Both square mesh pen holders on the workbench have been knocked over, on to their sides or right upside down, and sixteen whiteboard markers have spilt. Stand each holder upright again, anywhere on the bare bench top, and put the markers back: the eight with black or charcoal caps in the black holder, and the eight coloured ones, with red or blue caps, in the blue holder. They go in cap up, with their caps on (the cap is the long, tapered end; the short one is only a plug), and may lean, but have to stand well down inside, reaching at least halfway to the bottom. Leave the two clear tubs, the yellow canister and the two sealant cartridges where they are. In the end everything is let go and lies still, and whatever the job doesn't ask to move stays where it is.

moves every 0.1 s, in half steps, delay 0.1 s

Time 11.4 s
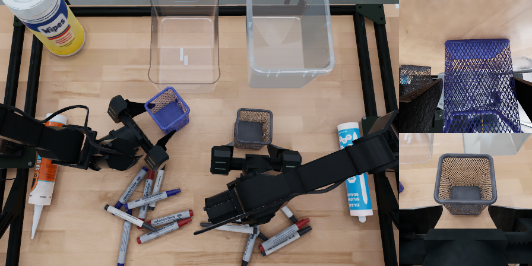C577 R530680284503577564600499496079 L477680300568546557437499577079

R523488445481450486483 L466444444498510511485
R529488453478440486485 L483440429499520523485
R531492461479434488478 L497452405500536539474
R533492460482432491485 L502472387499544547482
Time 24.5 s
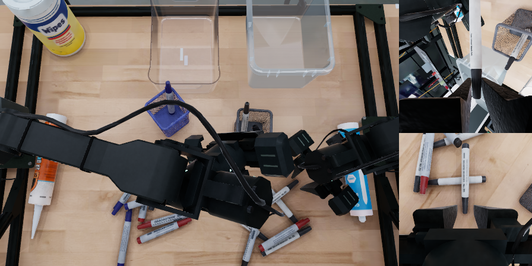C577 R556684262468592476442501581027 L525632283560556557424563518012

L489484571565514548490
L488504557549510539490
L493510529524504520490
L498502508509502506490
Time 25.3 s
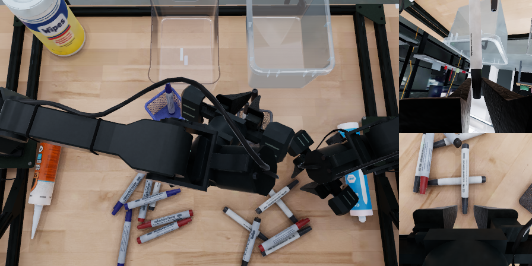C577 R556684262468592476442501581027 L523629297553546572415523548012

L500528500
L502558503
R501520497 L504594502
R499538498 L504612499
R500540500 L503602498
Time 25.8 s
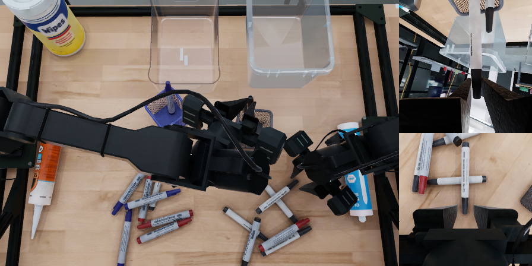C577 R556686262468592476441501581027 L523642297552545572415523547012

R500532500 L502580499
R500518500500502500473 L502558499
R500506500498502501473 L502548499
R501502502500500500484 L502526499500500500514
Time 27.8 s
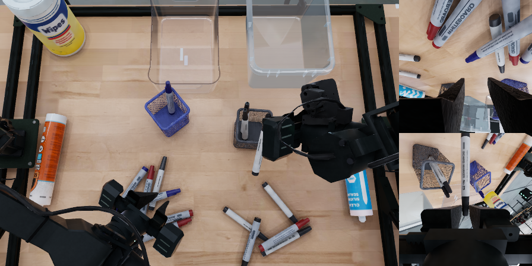C577 R529637289438567542421452462013 L476675252543577546418512556027

R489442558588480476490 L362532474498496526500
R495470545571486475490 L396534487501498519500
R498496536554492480490 L430536497501498512500
R500506517526498489490 L470522502
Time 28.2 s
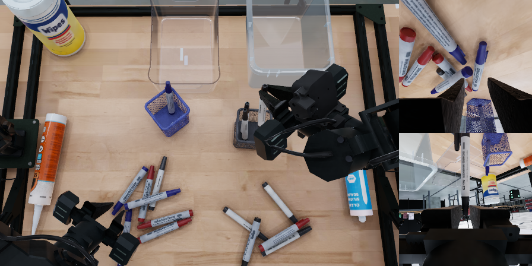C577 R527628299439548564425493434013 L453681248531583547416501554027

R502502506509500496490 L490508500
hold
hold
hold
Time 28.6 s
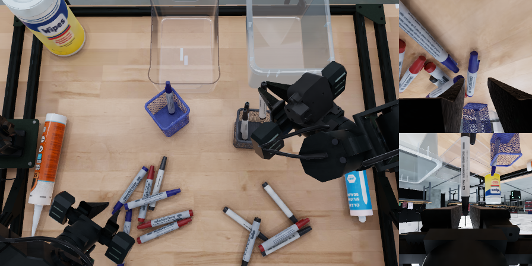C577 R527629301440545567426501433013 L450683248530583547415501553027

hold
R497530499 L501520502502502499500
R497560499 L502538503502504499500
R496592501 L501540502
R496610501 L500532500
R497600499 L498518501501500502473
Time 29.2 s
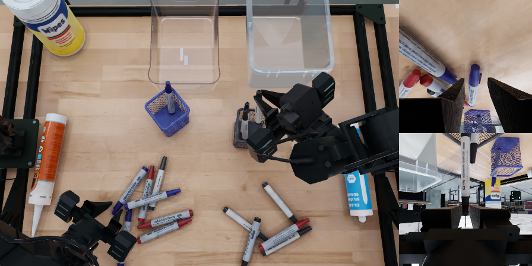C577 R527642301440544567425501433013 L450689248531583546416500555027

R499580498 L500506500501500502473
R497558499 L500500500500500500485
R498548501 L500500500500500500490
R498526501500500500514 L500484500500500500490
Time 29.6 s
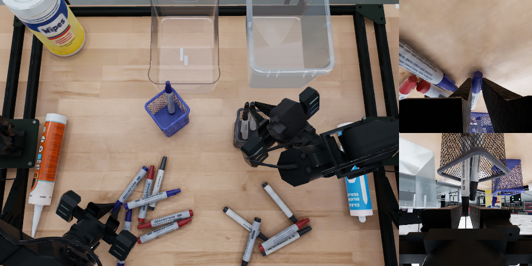C577 R527658301440544567426501433013 L450691248531583547416500555011

R501510502500500500509 L500468500500502500490
R503490498500500500507 L505430504495494496490
R505478497 L508400509492486491490
R500460483501496494500 L529384521477458477490
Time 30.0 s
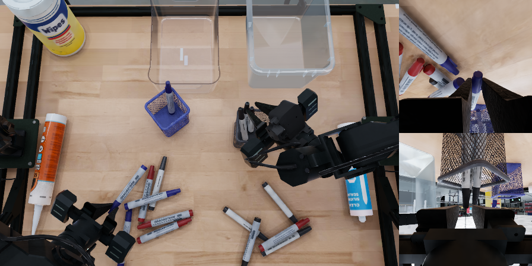C577 R527659300440544567426501433021 L451681249531583546415502553011

R496452473504490488500 L543388531467436467490
R469476438508468465500 L554402543460422460490
R444510412512450448500 L555416547458420456490
R440528393514440439506 L552426557458418456490
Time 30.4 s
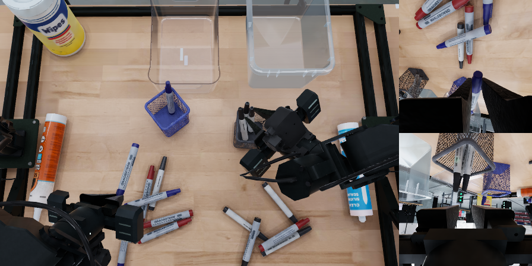C577 R523653292439552560437515424021 L460661255531585542405530509011

R448532390515438441506 L553426558459416455490
R460536389515436441507 L547432565459416455490
R468538388513436442500 L545434569459416455490
R482542386513434445506 L539440573458418454490
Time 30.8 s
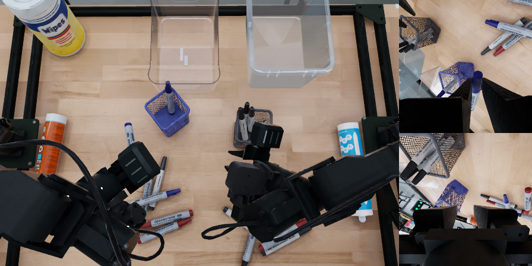C577 R514659273442570542480538410028 L469648265535586538427550454011

R491542385511432446500 L536442577460418452490
R503544386510430447500 L531448583460418450490
R512544387506430449500 L525450585460418450490
R526546390503428449500 L517454588459420448490
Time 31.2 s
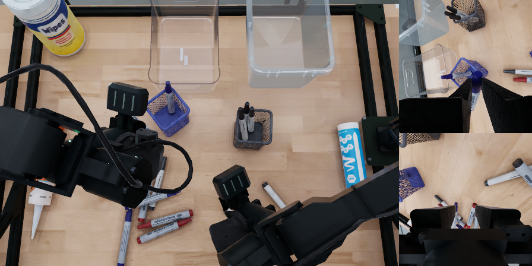C577 R513669247461589522544539419033 L478636282542582538493545411011

R534544391502426450500 L511456590459422448490
R546544395499426452500 L503466593460422445490
R555542396494428453500 L499472593461422444490
R544542426495448465500 L495492577468438454490
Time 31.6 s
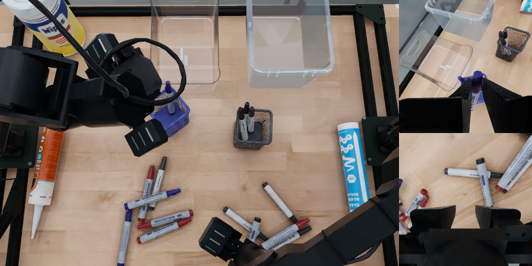C577 R520678225487599507587515453033 L480628300549576543554511417011

R530542455495466479500 L492510559475454464490
R511528480499486491500 L496512529486478480490
R503510493 L498504508495492493490
hold
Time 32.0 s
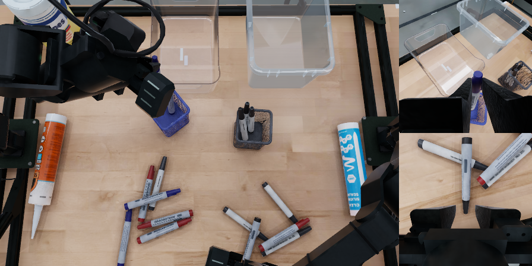C577 R526684217500600503596501473033 L479629310552571547576487436011

hold
hold
hold
R498520501
R498536501497502499500
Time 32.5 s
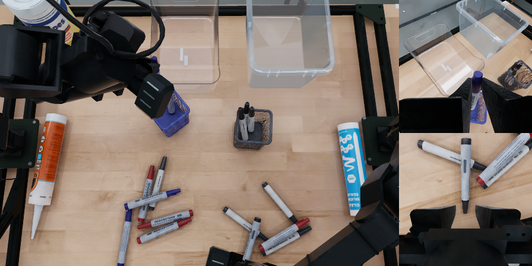C577 R526684217501600503596500472033 L479629310552572546575487436011

R500540500
R499530498
R500516500500500500467
R502506499500500500467
